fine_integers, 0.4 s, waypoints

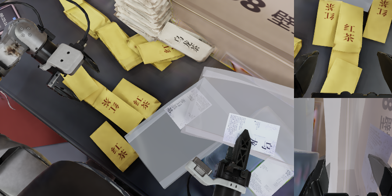R 281 -118 132, 96 29 -1, -1 6 100, 50. L 192 227 90, 7 -70 -71, -99 -12 2, 77. Camera 103 -12 697, 23 17 -96, 59 -81 0
28145,-11753,13160,10134,14502,13748,5016,19177,22733,8985,18782,-16538,7593,7655

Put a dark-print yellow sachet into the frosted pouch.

28155,-11775,13200,10124,14484,13756,864,19321,19275,4360,17615,-17484,7285,7772
